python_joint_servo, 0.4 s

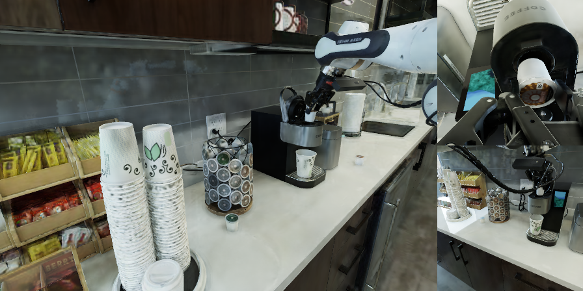R joints -16 30 -17 -59 19 112 -25, 729 -328 347, 41 -5 -91, 13 99 1, 44. Camera 160 516 524, 80 -51 -32, -55 -84 -4
arm.servo_j([-0.276, 0.529, -0.297, -1.034, 0.331, 1.954, -0.443])
arm.gripper.move(0.044)

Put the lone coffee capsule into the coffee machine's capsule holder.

arm.servo_j([-0.276, 0.522, -0.291, -1.048, 0.332, 1.962, -0.439])
arm.gripper.move(0.004)
